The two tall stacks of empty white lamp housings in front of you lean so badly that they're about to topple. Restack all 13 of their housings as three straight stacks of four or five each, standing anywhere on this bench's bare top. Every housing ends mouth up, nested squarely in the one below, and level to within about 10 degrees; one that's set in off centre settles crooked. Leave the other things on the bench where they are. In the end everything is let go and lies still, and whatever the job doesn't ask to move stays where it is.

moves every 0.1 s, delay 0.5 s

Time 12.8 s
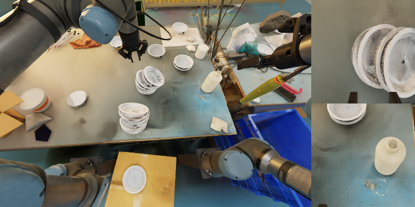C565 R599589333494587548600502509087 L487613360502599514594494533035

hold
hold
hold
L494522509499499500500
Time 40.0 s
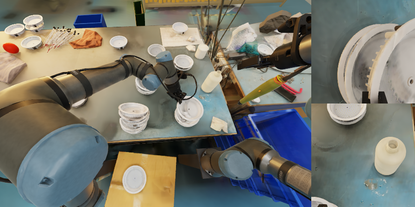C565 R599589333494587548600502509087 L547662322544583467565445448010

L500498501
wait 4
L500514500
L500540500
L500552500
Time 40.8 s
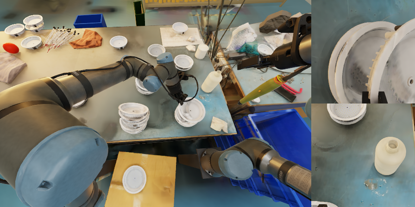C565 R599589333494587548600502509087 L547662323544583467565445447010

L499536499
L499513499
L499503499
L500502500
L500502500
L500502500
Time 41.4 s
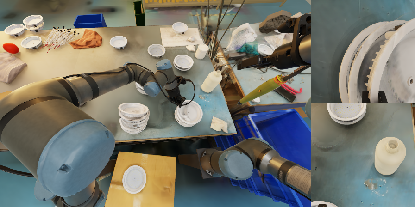C565 R599589333494587548600502509087 L547674323544583467565445447010

L500502500
hold
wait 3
L500500500500500499525
L500500500500500499525
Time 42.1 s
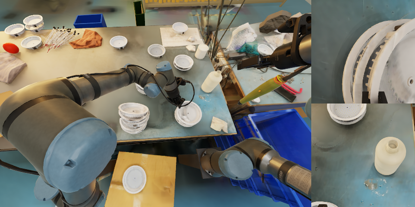C565 R599589333494587548600502509087 L547675323544583467565445447010

L499499500500500500525
L499499500500501500516
L496493502
L494487504
L484469512
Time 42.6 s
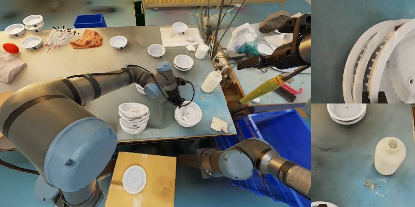C565 R599589333494587548600502509087 L547675323545583467564444447025

L476454518
L481463515
L492483506
hold
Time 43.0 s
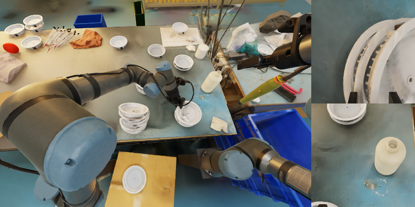C565 R599589333494587548600502509087 L545672324544583466564444447035

hold
L491499508500496502500
L468497528500487506500
L433494554500475511500
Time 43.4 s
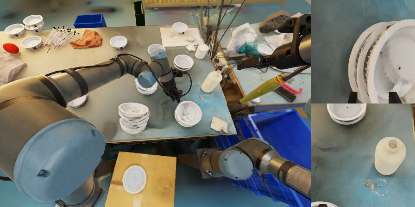C565 R599589333494587548600502509087 L540662328545583466564444447035

L401491572499464514500
L379489576499457516500
L370488569498455516500
L374488555499457515500
L394490539499464511500
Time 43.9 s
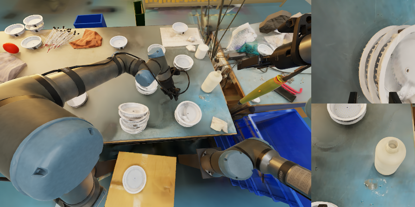C565 R599589333494587548600502509087 L525661341543587475578451461035

L429493522499476507500
L468497509499490503500
L492499501
hold
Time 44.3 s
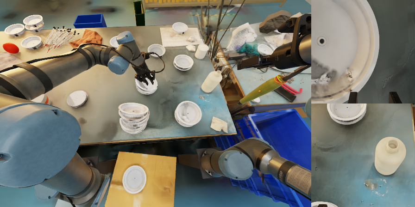C565 R599589333494587548600502509087 L486657364534594493594466505035

hold
hold
L505515500
L513543501
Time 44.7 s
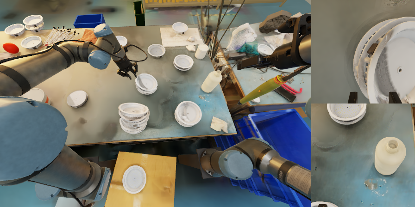C565 R599589333494587548600502509087 L468656369529596499593472524035

L517556499501500501500
L511538498
L504513498
L500503500
L500502500
hold
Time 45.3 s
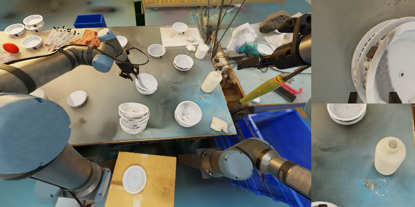C565 R599589333494587548600502509087 L472667370529596500593472524035

hold
hold
L500500500500500500465
L500500500500500500465
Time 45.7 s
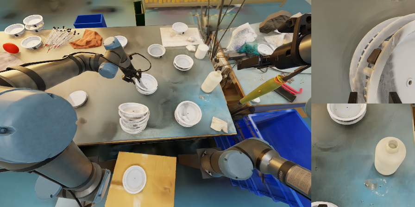C565 R599589333494587548600502509087 L473670369528596500593472524035

L500500500500500500466
L500500500500500500481
L500500500500500500489
L500500500500500500489
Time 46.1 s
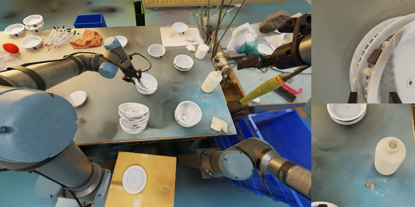C565 R599589333494587548600502509087 L473670369528596500593472524035

L501495501500500500489
L502491501
L506478503
L509468505
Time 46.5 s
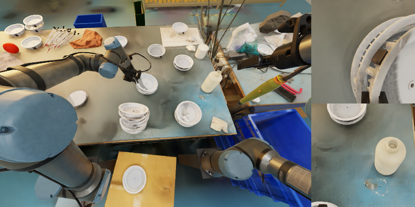C565 R599589333494587548600502509087 L473670369528596500593473524011

L511461506
L510462506
L506475503
L503488502
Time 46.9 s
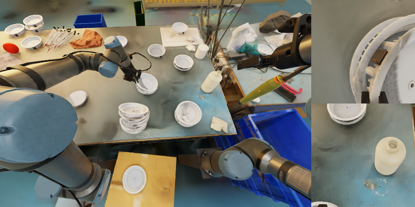C565 R599589333494587548600502509087 L473668370528596499593473524011

L500498499
L500498500
L500498500
hold
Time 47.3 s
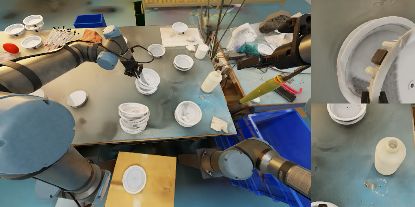C565 R599589333494587548600502509087 L477655372528596500593473524011

hold
hold
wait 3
L518500493500504498490
L562501472500514493490
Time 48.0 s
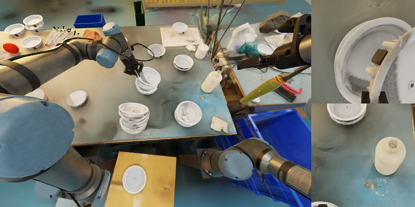C565 R599589333494587548600502509087 L477655372528596500593472524011

L617502440500527487490
L592504450500522490490
L603503432500526489490
L608501413500529487490
L595501421499525488490
L569501431499520490490
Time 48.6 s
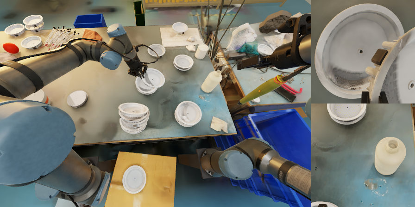C565 R599589333494587548600502509087 L502654359537593494593463505011

L545501451499514493490
L539501457499512495490
L509502490
L500502501
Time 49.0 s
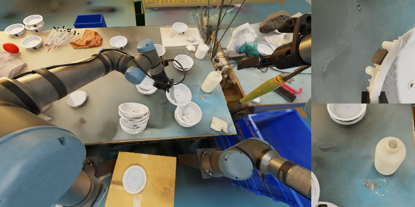C565 R599589333494587548600502509087 L535654332546587481584451477011

hold
hold
hold
hold
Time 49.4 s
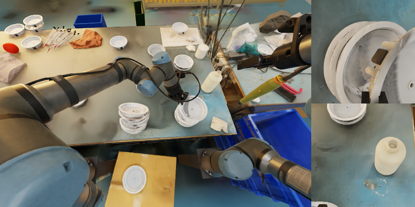C565 R599589333494587548600502509087 L545654320548584475578446469011

hold
hold
hold
L500514501
L500540501
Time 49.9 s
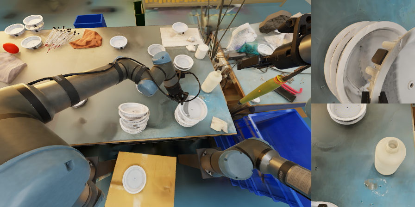C565 R599589333494587548600502509087 L545654320548584475578446469011

L500550500500500499490
L499533499
L500510499
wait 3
L500500499499500500524
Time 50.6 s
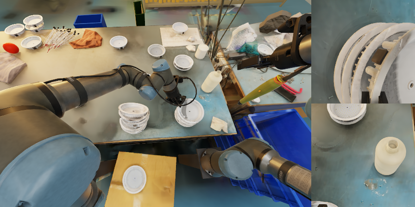C565 R599589333494587548600502509087 L545667321548584475578446469011

L500500499499500500524
L499499500500500500524
L499499501501500500515
L496493502
L493487503
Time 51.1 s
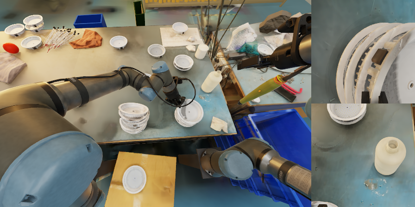C565 R599589333494587548600502509087 L545668320548584474578446469016

L482468509
L474453514
L479462512
L491483505
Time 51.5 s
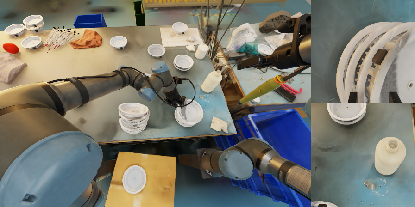C565 R599589333494587548600502509087 L544667321548584474578446469035

hold
hold
L488502515501498501500
L454510553505495503500
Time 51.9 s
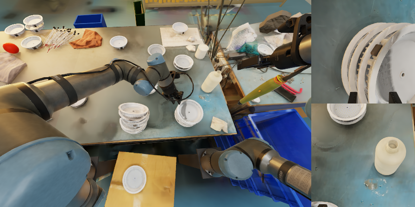C565 R599589333494587548600502509087 L538655324548584475578446469035

L405520598509491507500
L423516577507493506500
L401518582507492508500
L380520581507492509500
L392518571506492508500
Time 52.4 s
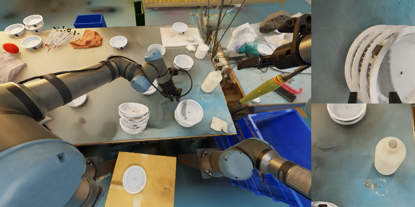C565 R599589333494587548600502509087 L533656330548585477579447470035

L410514548504494507500
L437509530502496505500
L446507525502497504500
L487502505
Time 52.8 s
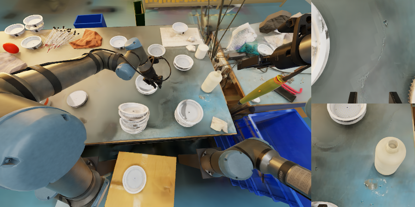C565 R599589333494587548600502509087 L489664368540592493588460474035

hold
hold
hold
hold
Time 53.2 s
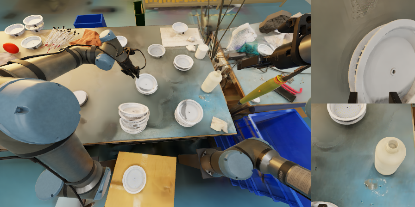C565 R599589333494587548600502509087 L468667379534594498591466477035

L504511500
L512532500
L515542499
L510529499
L502510499
hold
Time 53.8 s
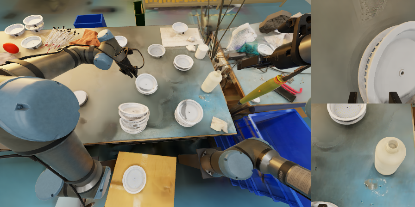C565 R599589333494587548600502509087 L469669379534594498591466477035

hold
hold
hold
L500500500500500499465
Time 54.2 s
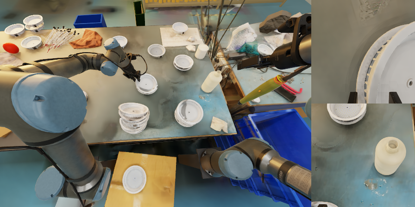C565 R599589333494587548600502509087 L472677379534594498591466477035

L500500500500500499465
L500500500500500499465
L500500500500500500481
L500500500500500500490
L500500500500500500490
L501495500500500500490
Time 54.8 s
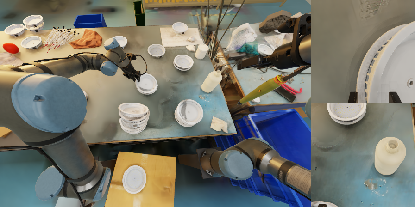C565 R599589333494587548600502509087 L472678379535594498591465477015

L502491499
L505478498
L507466498
L509459498
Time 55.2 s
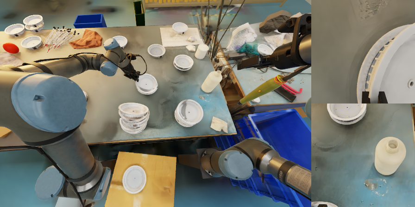C565 R599589333494587548600502509087 L472678379535594498591465477010

L508460497
L506474498
L503487500
L501497501
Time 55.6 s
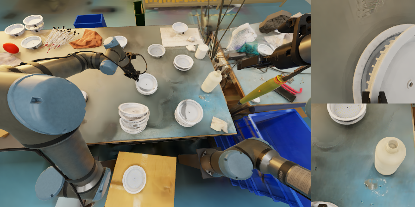C565 R599589333494587548600502509087 L473670378535594497591465478010

L501497501
L501498500
L501498500
L501498500
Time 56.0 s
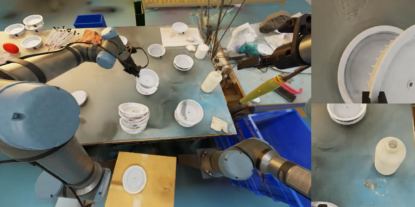C565 R599589333494587548600502509087 L474663377535594498591465478010

L501498500
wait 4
L519496492499501499490
L566486469498504495490
L622472434495509491490
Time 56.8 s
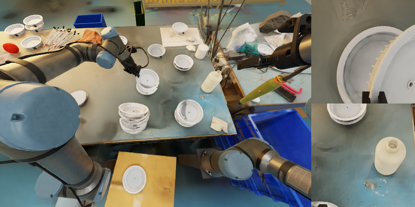C565 R599589333494587548600502509087 L475662377535594498591465477010

L596478445496507492490
L606473424494509492490
L611469403492510491490
L598472412493509493490
L570477423494507494490
L545485446496505497490
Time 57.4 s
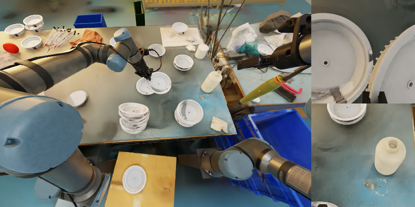C565 R599589333494587548600502509087 L508654358543590490585456472010

L538487453496505497490
L508498489
hold
hold
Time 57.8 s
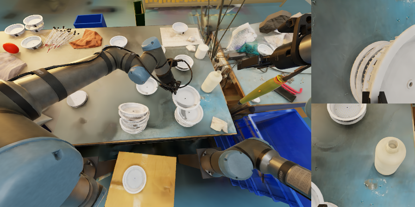C565 R599589333494587548600502509087 L540645328549585478578447467010

hold
L500520502
L500555502
L499571500
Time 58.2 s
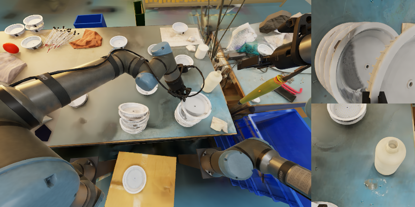C565 R599589333494587548600502509087 L546642320549583475576445467010

L499548498
L499516499
hold
hold
hold
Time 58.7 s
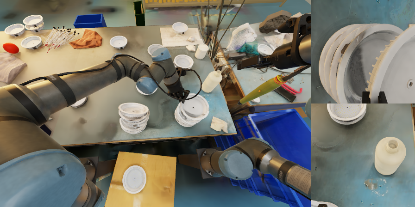C565 R599589333494587548600502509087 L546657321549583475576445466010

L500501500499500500525
L500501500499500500525
L500500500500500500525
L499499500500500500516
L496494502
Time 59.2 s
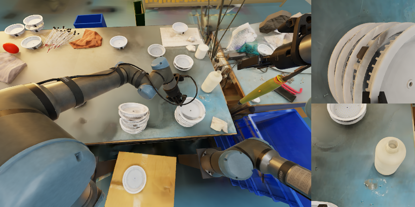C565 R599589333494587548600502509087 L545661320549583475576445467010

L493487503
L487478504
L483474502
L473467499501507503500
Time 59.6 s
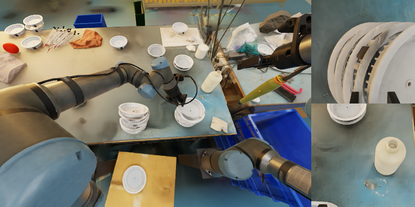C565 R599589333494587548600502509087 L545661320549583475576445467035

L466463496502514508500
L461459495503520510500
L461460494502520510500
L460460493502519510500
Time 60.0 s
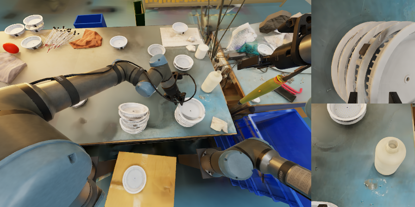C565 R599589333494587548600502509087 L541655321549583474576445467035

L460460492502519511500
L460460491503519511500
L460461491502520510500
L460461490502520510500
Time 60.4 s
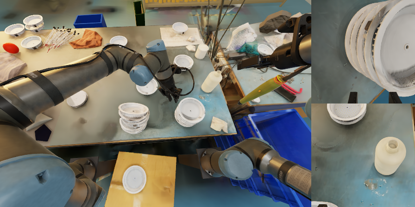C565 R599589333494587548600502509087 L528642320534588468573454450035

L460461491502520510500
L461461490502519510500
L460461490502519510500
L460461490502519510500
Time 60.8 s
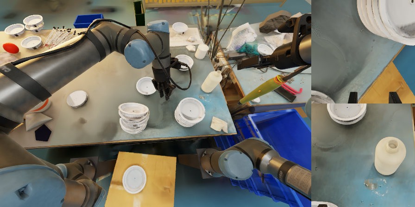C565 R599589333494587548600502509087 L513629317513593464565465432035

L460461490502520511500
L466466491502520511500
L472472492502520511500
L485484496502512506500
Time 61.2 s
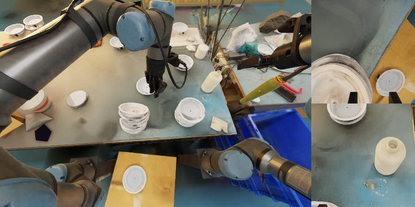C565 R599589333494587548600502509087 L497613314490594466548475416035

L494492498501505502500
L500498499
hold
hold
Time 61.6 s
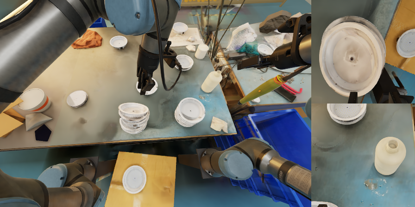C565 R599589333494587548600502509087 L485603311470592474529483406035

hold
hold
hold
hold
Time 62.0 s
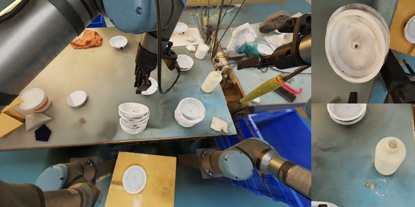C565 R599589333494587548600502509087 L484601311468592475527483405035

L500508498
L502529491
L504554481501500500500
L503570471502501501500
L500568469
L498548476
L499522488
L500505496
hold
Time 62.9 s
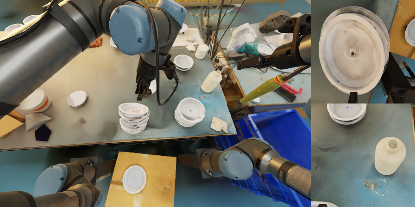C565 R599589333494587548600502509087 L485617305468592476527484405035

hold
hold
hold
L498511498
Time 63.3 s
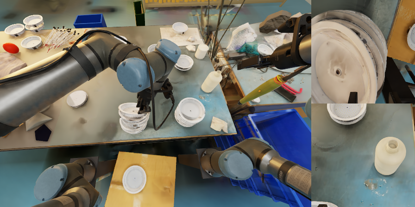C565 R599589333494587548600502509087 L484629299468592477526485405035

L491531493
L488539490
L491525493
L497507499
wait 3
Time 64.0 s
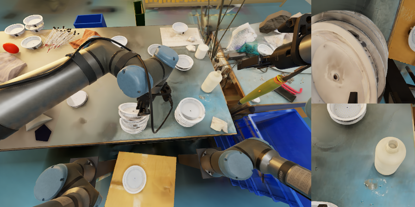C565 R599589333494587548600502509087 L481639296468592477526485405035

hold
L500500500500500500465
L500500500500500500465
L500500500500500500466
L500500500500500500481
L500500500500500500488
